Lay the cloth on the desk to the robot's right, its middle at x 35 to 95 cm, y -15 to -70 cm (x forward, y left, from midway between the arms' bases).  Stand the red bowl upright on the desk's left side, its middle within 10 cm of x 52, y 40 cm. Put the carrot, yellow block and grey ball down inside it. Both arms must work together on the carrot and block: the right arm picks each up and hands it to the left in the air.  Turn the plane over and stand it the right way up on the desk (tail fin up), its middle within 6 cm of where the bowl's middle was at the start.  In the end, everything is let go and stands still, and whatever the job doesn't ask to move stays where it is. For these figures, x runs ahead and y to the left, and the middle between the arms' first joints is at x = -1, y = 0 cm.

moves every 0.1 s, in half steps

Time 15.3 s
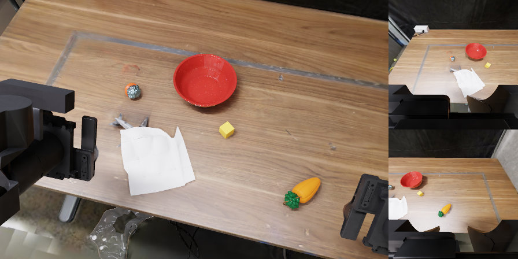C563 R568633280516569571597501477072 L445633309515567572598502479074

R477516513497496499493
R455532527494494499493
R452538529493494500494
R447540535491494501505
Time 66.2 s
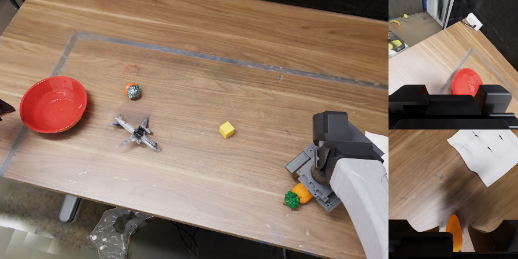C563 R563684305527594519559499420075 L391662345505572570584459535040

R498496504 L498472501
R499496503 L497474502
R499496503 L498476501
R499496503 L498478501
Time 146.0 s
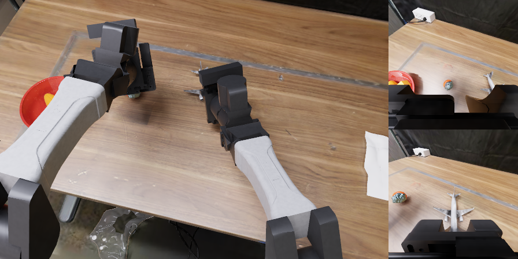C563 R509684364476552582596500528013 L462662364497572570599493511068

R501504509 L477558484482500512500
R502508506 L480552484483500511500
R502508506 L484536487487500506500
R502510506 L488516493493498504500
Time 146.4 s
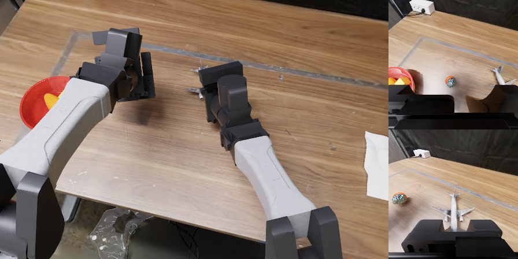C563 R509683365476551583596500528013 L460668362494576565599498511068

R503510505 L491506497
R503510505 L491506497
R503510505 L492506498
R503510505 L492506498
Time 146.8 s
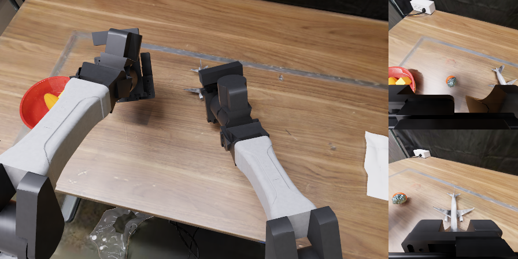C563 R509683365476551583596500528013 L460668362493576564599499512068

R503510505 L493506500
R502510503 L493506500
R503508501 L493506500
R503506501 L493506500
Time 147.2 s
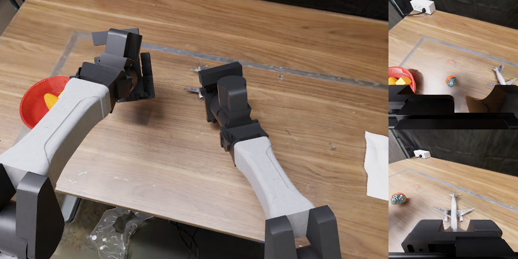C563 R509684366476550583596499528013 L460668362493576564599499512068

R502504499 L493506500
R503506498 L493504500
R503506498 L496502501
R503506498
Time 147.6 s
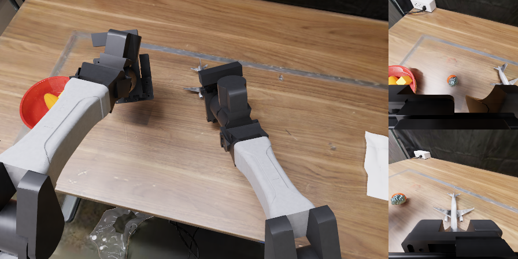C563 R509684366476549584596499528013 L459669361493577563599500512068

R503506498 L499496503
R503506498 L501496502
R503506498 L502496503
R503506498 L502496503
R502506496 L501496502
R501504497 L502496503
R501504497 L502496503
R501504497 L502496503
R501504497 L501496502
R501504497 L502496503
R501504497 L502496503
R502504499 L502496503
R503504498 L502496503
R501504497 L501496502
R501504497497500499527 L501496502
R501502497497500499527
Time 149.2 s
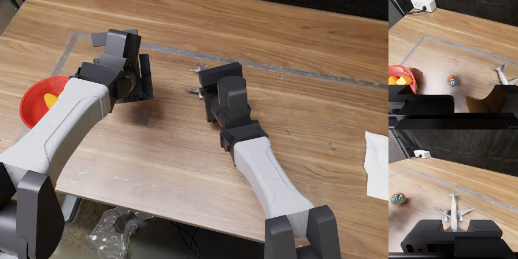C563 R509684366476549583596499528025 L459669361492577563599500512068

R501502497497500499525
hold
hold
hold
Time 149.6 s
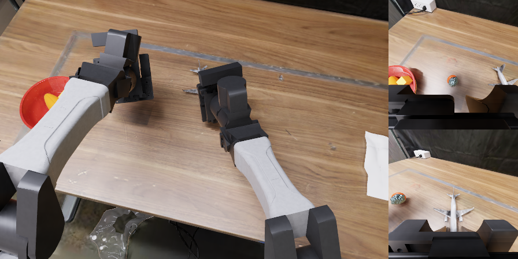C563 R509684366476549583596499528039 L459669361492577563599500512068

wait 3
R505478482500498500500
R507452467
R507448467
R509422456
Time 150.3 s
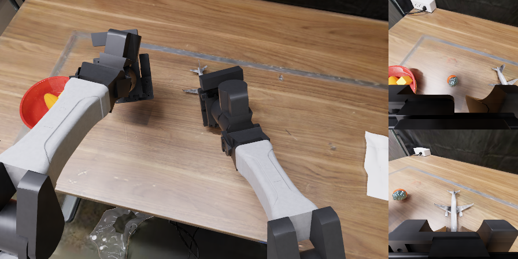C563 R510685362476552582596499529039 L459669361492577563599500512068

R514400452502498503500
R514390452
R512370456508498504500 L497520521
R513370458509498503500 L493540540
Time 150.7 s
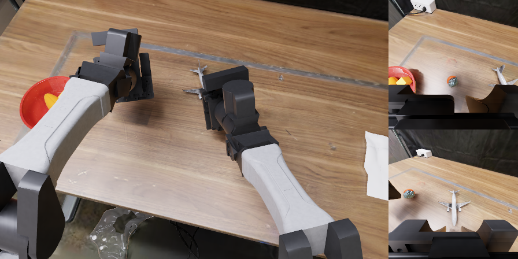C563 R511675356476552582596499529039 L459669363493577564599500512068

R515386454505498504500 L491554549
R514408460 L488562544
R513428465 L493552536
R512446468 L500532536
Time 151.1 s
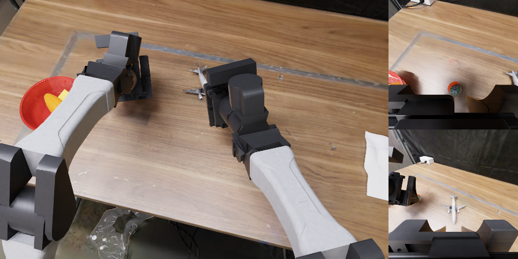C563 R512665352476550583596499528039 L457679368490579561599502513068

R511454469 L504518536507502496500
R509452470 L506512532507504496500
R507446474 L504514528507502496500
R506442477 L504518524504502495500
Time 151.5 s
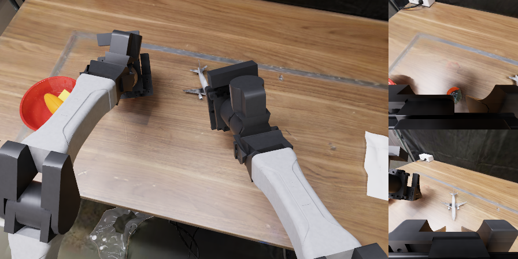C563 R513665350476553582596499528039 L457681372490577562599502513068

R506440480505498504500 L503520522504502495500
R507444481505498504500 L505516518504502495500
R505454485 L504510514504504495500
R502462489 L506506513504504495500
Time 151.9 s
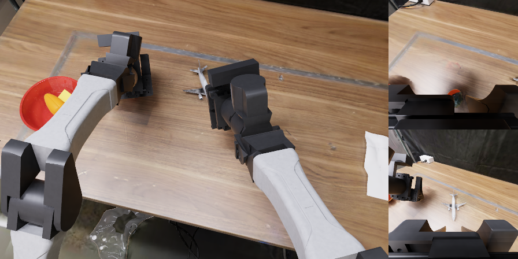C563 R513664350476552582596499528039 L456683373490578562599502513068

R502462489 L506504513504504495500
R502462489 L508504512504502495500
R502462489 L508504512504502495500
R502462489 L507506510503502493500
R502462489 L507506510503502493500
R502464489 L507506510501502494500
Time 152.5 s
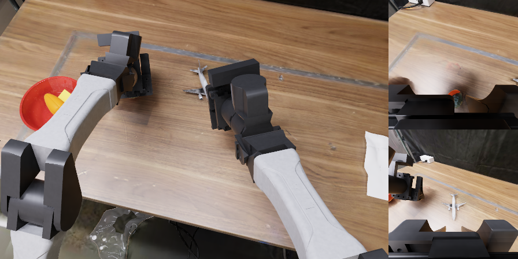C563 R513662349476552582596499529039 L456682373490577563599502513068

R502468492 L508506509501502494500
R502480496 L508508509501502494500
R501496497 L507512503
R501504497 L507514503
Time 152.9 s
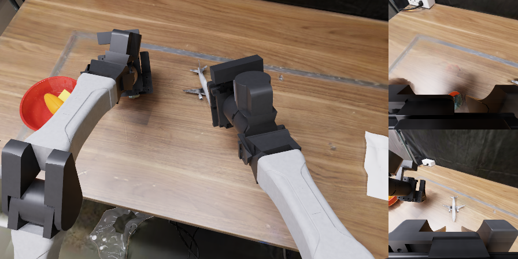C563 R513658349475550583596500529039 L456682374490577564599502513068

R501504497 L506512501
R501504497 L506512501
R501504497 L507512503
R502504496 L506514501
L506512501
L506512501
R500496500 L507512503
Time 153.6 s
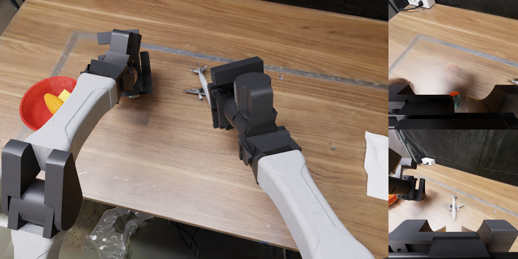C563 R514660348475551582596500529039 L456682374490577564599501513068

R498494501 L506512501
R498496501 L506512501
R500494500 L506512501
R498496501 L507512503
R498496501 L506512501
R500494500 L506512501
R500494500 L506512501
R500496500 L506512501
R498496501 L506510501
R498494501 L506512501
R501494502 L507510503
R500494500 L506510501
R498494501 L506510501
R498494501 L506510501
R498494501 L506510501
R498496501 L506510501
R500494500 L506510501
R500494500 L509510506501502494500
R498496501 L511510509504502495500
R498496501 L508510504501502497460
R498496501 L503506501500500500460
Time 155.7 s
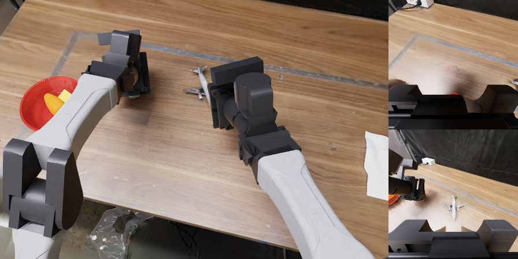C563 R514660348475551582596500529039 L457683375492576564599500513045

R500496500 L503506498497500499460
R498494501 L503504498499500498464
R498494501 L503504498500500500464
R500494500 L503504498500500500464
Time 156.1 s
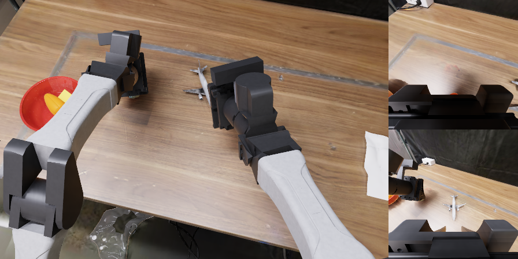C563 R514660348475551582596500529039 L457683375492576564599500513037

R501494502 L502504496
R500494500 L502456492502502499490
R500496500 L503406486503506498490
R501494502 L479374464501518504490
R500494500 L453342443499530510490
R498496501 L454354451503526508490
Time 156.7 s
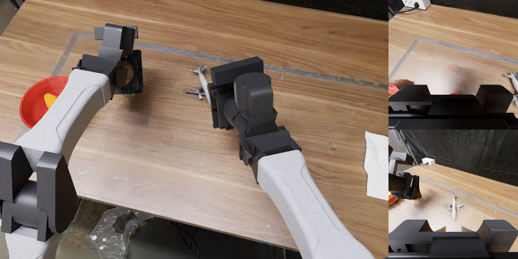C563 R514660348475551582596500529039 L454674371495578563600502505036

R500496500 L438380457505524508490
R500496500 L431426461504524509490
R501496502 L430466455497528514490
R498494501 L425476456497528514490
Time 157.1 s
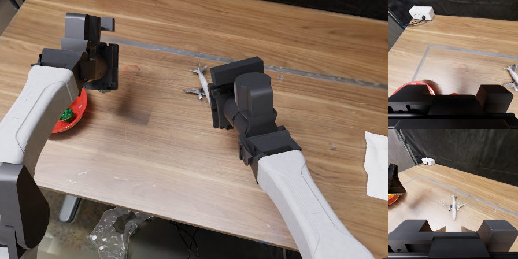C563 R514660348475551582596500529039 L442666366497578562600506496036

R500496500 L426462460499528513490
R501496502 L429444461503530512490
R498496501 L454432473508524509490
R500494500 L452436467507526510490
